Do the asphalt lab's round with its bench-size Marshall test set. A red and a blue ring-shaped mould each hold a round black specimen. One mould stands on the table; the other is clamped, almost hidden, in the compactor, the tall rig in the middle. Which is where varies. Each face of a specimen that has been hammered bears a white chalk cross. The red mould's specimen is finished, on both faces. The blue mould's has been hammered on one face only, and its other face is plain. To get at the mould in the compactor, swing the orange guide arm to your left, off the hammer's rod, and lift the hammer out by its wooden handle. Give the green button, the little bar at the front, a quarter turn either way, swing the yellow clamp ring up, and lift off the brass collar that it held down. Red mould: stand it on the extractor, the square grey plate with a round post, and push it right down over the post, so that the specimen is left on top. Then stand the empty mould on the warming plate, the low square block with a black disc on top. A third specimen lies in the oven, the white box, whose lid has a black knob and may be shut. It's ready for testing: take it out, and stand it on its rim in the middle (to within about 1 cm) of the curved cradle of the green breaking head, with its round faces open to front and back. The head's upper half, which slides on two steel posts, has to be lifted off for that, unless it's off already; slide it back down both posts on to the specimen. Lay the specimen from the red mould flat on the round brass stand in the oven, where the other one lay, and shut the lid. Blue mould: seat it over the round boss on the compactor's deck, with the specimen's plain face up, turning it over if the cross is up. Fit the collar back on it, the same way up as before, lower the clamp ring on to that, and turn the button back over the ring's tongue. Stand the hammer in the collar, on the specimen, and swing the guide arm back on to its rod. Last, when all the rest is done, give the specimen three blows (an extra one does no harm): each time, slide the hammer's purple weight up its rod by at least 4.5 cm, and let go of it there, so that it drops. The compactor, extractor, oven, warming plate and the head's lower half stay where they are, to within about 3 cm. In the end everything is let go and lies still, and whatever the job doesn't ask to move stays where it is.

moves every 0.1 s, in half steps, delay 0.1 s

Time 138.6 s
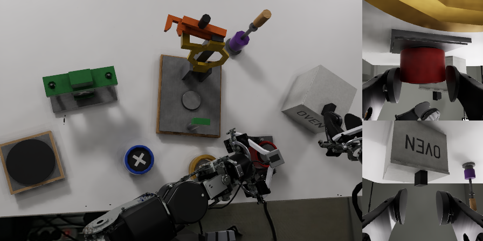C572 R624643287501558582400502501044e637603194 L595664266581546535461499592062e507631226

L508418504502500492490
L506432506502500492490
L502452506502500494490
L502460510504500494490
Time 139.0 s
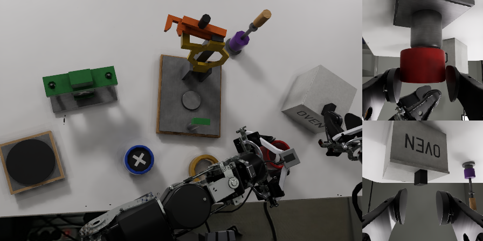C572 R623643287501558582400501500044e637603194 L596653265582545534462500592062e506631226

L502474510
L502480510
L501484512
L501484512
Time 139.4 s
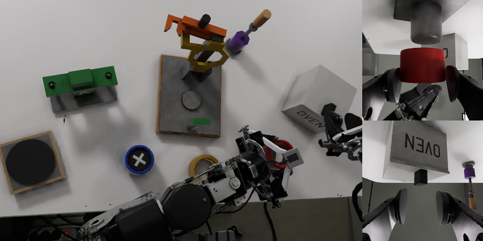C572 R623643287501557582400502500044e637603194 L596652265582545534462500592062e505631227

L501484512
L502484510
L502484510
L502486508
L502488506
L502488506
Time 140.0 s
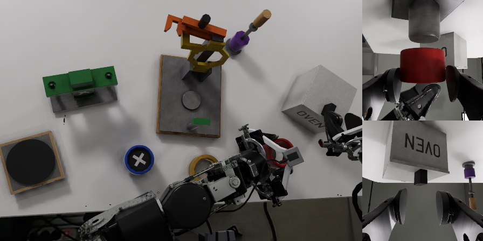C572 R623643287501557582400501500044e637603194 L596651266583544535461500592062e505631227

L502490504
L500494502
hold
hold
